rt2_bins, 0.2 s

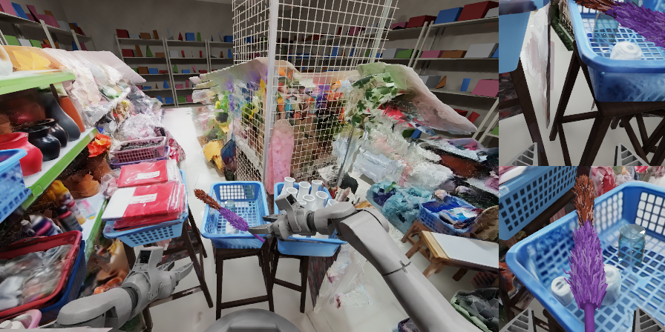R 391 -13 886, 49 63 -60, 74 -67 -9, 80. L 256 259 828, 73 -14 -67, -10 -99 10, 61. Base. Head 0 30. Camera -118 26 1447, 87 0 -50, 0 -100 1

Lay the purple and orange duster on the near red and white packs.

0 128 128 128 128 128 128 85 128 128 128 128 128 128 126 134 128 126 128 128
